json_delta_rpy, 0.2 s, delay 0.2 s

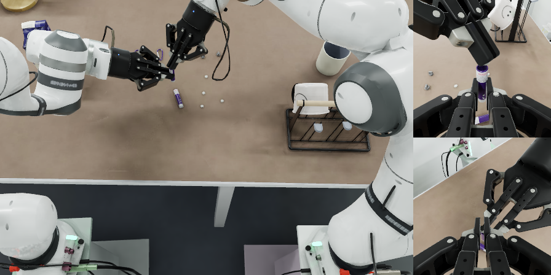R 422 63 179, -57 49 -66, 66 75 -1, 7. L 423 76 132, 6 -91 -41, -100 -7 0, 12. Camera -146 -27 998, 40 0 -91, 2 -100 1

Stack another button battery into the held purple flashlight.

{"right": {"position": {"x": 0.1, "y": 0.1, "z": -0.3}, "grip": 0.00}, "left": {"grip": 0.00}}
